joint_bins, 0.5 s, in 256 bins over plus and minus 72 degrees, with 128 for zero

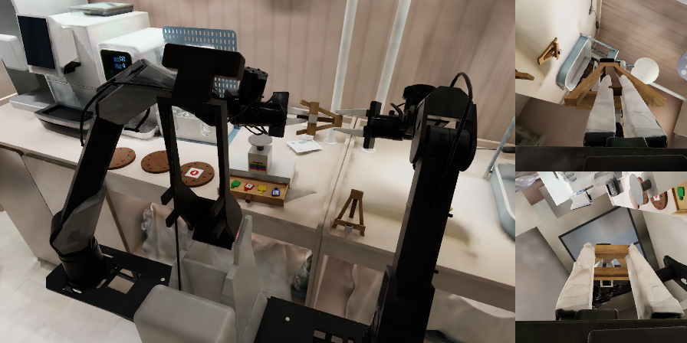R joints -1 120 -84 -2 70 77, 455 -166 271, 26 95 -17, -43 -4 -90, 31. L joints -46 119 -85 -19 4 -108, 408 -77 289, 69 -67 -29, 43 4 90, 12. Camera -317 -201 652, 76 26 -59, 32 -95 0

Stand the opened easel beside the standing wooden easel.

128 127 129 127 127 128 54 158 160 106 95 38 122 1
